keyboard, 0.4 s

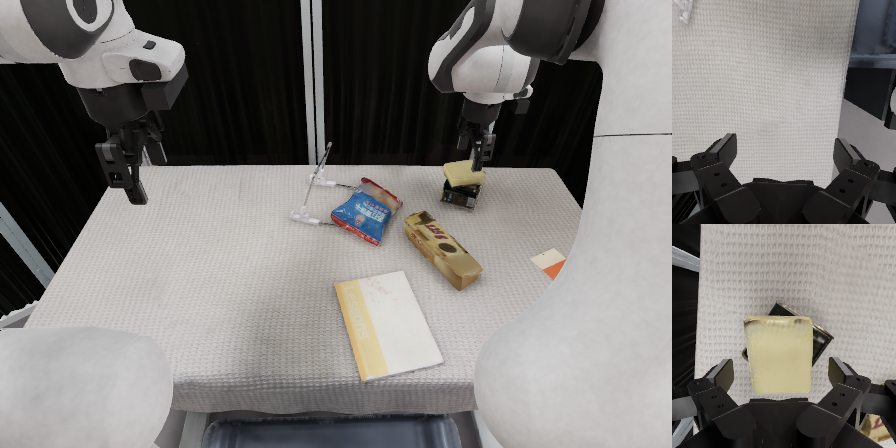R 301 552 806, 0 100 0, 12 0 -99, 85. L -273 353 473, -2 100 0, 2 0 -100, 85. Camera 669, -1 69 73, 100 2 0

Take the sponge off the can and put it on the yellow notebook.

R> f1 w1
